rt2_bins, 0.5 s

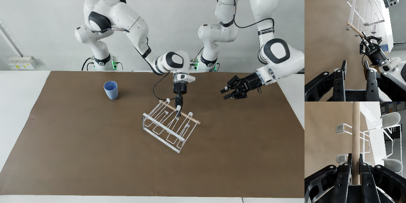R 560 110 98, 90 -9 -44, 39 -30 87, 14. L 506 334 201, 11 -81 -58, -27 -59 77, 39. Camera 1051 -44 883, -59 1 -81, 0 100 2

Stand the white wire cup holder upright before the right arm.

0 131 120 132 131 135 130 255 128 128 128 128 128 128 141
